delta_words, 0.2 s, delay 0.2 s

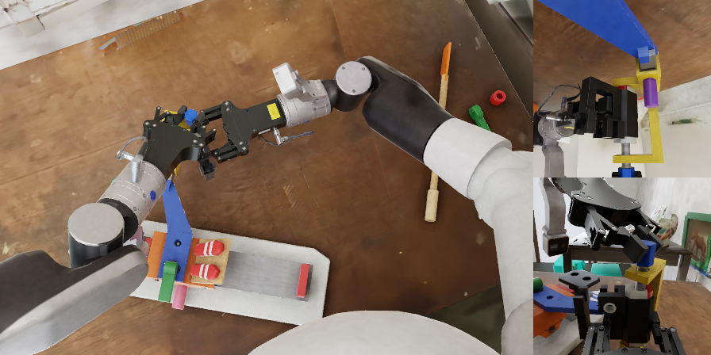R -101 841 310, -93 -3 -36, -36 -6 93, 46. L -111 751 308, 30 51 80, -93 -3 37, 19. Camera 979, 0 96 28, 100 0 0

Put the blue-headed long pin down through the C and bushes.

R right 0 tipaway 0 close 45 L left 4 down 3 near 1 tipnear 1 cw 16 close 6
